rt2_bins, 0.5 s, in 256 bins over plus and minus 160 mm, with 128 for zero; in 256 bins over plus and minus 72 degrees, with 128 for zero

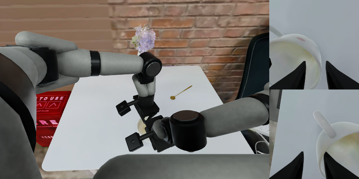R 267 -10 64, 12 5 -99, 92 36 13, 31. L 359 27 67, -15 3 -99, 92 37 -13, 31. Base. Camera 63 63 545, 69 1 -72, 0 -100 -1

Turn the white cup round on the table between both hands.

0 131 135 132 130 126 135 164 122 127 128 127 130 131 164 128 128 128
